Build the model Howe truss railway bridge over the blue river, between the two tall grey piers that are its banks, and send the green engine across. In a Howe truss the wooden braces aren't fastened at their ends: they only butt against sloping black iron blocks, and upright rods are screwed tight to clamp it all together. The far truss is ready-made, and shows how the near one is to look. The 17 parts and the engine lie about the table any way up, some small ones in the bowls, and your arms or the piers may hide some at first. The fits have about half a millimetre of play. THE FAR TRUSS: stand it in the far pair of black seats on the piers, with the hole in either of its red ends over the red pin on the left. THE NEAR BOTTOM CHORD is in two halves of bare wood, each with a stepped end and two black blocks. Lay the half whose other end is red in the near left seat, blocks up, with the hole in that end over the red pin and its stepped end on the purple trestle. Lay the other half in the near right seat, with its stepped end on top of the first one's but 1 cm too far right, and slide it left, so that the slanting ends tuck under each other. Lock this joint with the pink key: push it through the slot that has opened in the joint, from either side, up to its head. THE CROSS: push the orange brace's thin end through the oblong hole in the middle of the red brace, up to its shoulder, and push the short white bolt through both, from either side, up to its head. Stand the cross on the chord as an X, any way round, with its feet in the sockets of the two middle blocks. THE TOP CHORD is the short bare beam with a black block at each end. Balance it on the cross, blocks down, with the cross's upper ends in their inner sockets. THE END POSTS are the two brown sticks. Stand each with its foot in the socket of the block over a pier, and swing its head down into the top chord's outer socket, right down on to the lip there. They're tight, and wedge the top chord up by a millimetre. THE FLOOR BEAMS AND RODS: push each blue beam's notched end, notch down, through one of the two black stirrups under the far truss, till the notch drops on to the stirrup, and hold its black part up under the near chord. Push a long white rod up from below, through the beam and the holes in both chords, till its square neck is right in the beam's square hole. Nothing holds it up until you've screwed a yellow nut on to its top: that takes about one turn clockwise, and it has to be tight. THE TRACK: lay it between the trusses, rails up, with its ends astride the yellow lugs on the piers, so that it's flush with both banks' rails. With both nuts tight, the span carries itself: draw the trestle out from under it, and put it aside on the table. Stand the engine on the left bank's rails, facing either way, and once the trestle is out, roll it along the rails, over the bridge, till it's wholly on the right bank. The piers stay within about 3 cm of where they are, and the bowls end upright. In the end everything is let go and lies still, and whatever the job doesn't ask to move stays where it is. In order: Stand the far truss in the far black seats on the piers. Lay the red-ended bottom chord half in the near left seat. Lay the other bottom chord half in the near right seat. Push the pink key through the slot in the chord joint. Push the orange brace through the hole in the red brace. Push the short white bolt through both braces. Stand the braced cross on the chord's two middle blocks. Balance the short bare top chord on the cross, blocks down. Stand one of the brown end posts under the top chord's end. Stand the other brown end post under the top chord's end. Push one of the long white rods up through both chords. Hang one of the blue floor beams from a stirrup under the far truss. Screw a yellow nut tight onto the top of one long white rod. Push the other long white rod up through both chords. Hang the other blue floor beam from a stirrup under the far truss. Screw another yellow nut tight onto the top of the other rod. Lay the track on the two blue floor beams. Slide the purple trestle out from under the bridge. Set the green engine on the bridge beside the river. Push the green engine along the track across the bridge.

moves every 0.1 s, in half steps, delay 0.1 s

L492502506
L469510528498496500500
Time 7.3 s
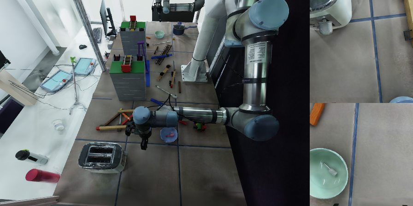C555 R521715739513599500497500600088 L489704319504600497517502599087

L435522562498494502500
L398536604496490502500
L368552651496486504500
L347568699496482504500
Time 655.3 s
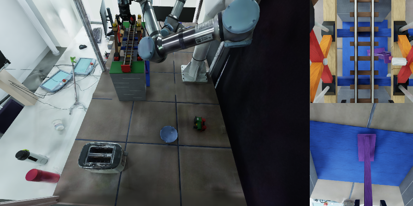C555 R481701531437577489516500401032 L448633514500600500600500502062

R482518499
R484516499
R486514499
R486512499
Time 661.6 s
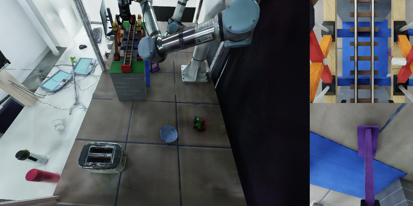C555 R505703536446577466554500416015 L448633514500600500600500502062

R537498516498478500490
R539500518498478500490
R543500518498478500490
R543502516500478500490
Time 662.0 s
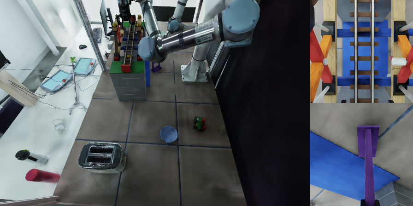C555 R509703538449577461560500420015 L448633514500600500600500502062

R543502516500478500490
R545502518500478500490
R545504518500478500490
R547504517500480500490
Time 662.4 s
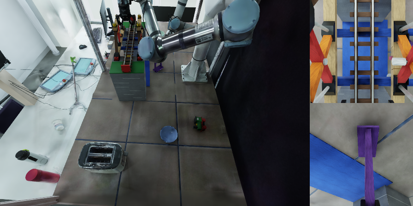C555 R514703540453577457567500426015 L448633514500600500600500502062

R547504517500480500490
R539502514500482500490
R539502514500482500490
R539502516500482500490
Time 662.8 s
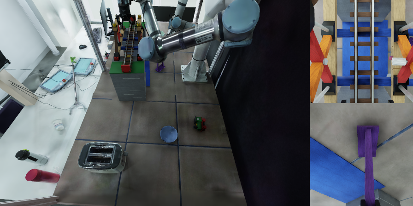C555 R519704543457577453574500432015 L448633514500600500600500502062

R541504516500482500490
R541504516500482500490
R539504514500484500490
R535502512498484500490
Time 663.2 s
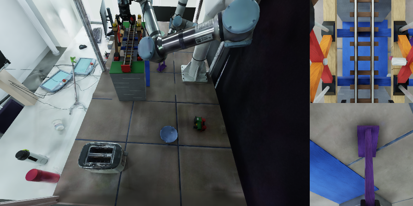C555 R524704545460577450578500438015 L448633514500600500600500502062

R531502510498486500490
R529504510498488500490
R527504509500490500490
R525506509500490500490
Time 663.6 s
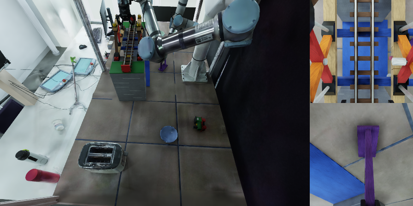C555 R527704546463576447582500442015 L448633514500600500600500502062

R522506507500492500490
R518506505500492500490
R516506505500492498490
R516506503500492498490
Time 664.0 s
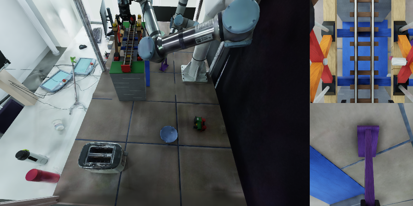C555 R530705547464576446583500445015 L448633514500600500600500502062

R514504503500494498490
R512504503500494500490
R510504503
R510504501
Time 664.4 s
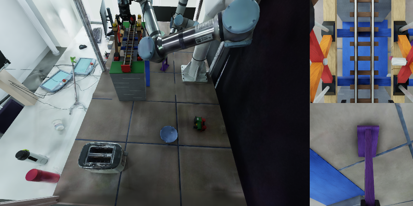C555 R531706548466577446585500447015 L448633514500600500600500502062

R510502501
R508504500498496500490
R504504500
R504506500
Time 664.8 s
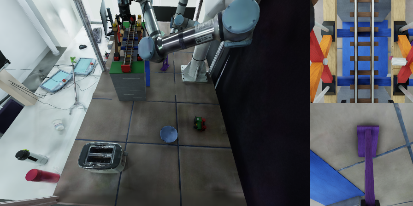C555 R532706548466577445585500448015 L448633514500600500600500502062

R504508498
R502508498
R502508498
R502508498
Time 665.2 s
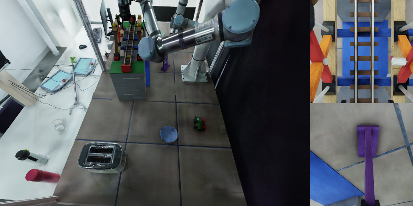C555 R532707548467576444586500449015 L448633514500600500600500502062

R502510500
R502512500
R502512502
R502512502
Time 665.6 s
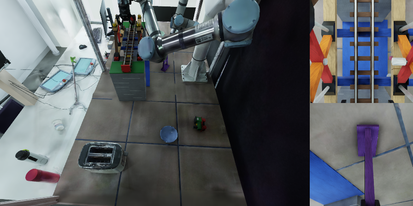C555 R532707548467576444586500449015 L448633514500600500600500502062

R502512502
R500510500
R500510500
R500510500
R500510498
R500510498
R500510500
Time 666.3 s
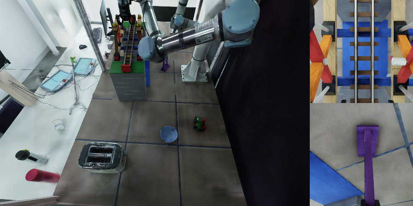C555 R533707548467576444586500449015 L448633514500600500600500502062

R500510500
R500510500
R500510498
R500510500
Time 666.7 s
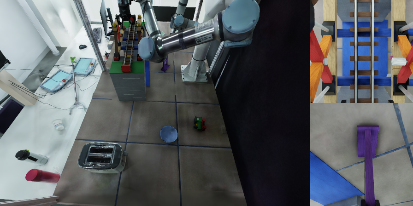C555 R533707548467576444586500449015 L448633514500600500600500502062

R500510500
R500510500
R500510498
R500510498
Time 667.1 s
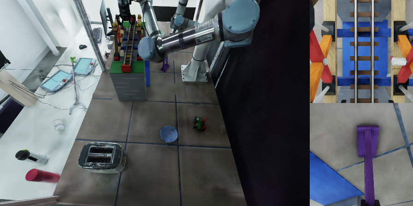C555 R533707548467576444586500449015 L448633514500600500600500502062

R500510500
R500510502
R500510500
R500510498
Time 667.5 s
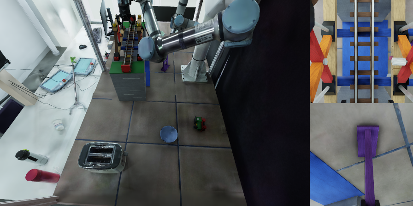C555 R533707548467576444586500449015 L448633514500600500600500502062

R500510500
R500510502
R500510502
R500510498
